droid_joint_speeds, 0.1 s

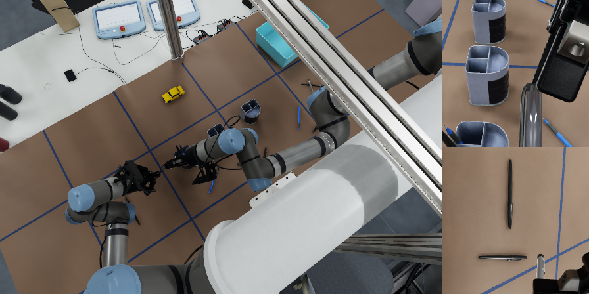R joints 16 -19 77 -59 85 -91, 380 336 323, 35 65 -67, 1 71 70, 36. L joints -64 -89 -100 -174 -152 -4, 394 404 274, -1 -70 -71, -100 1 1, 8. Camera 61 329 1361, 25 -17 -95, -56 -83 0

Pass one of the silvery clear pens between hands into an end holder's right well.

[0.00, 0.01, -0.04, 0.03, 0.00, 0.00, 0.59, 0.01, 0.01, -0.04, 0.03, 0.01, 0.00, 1.00]
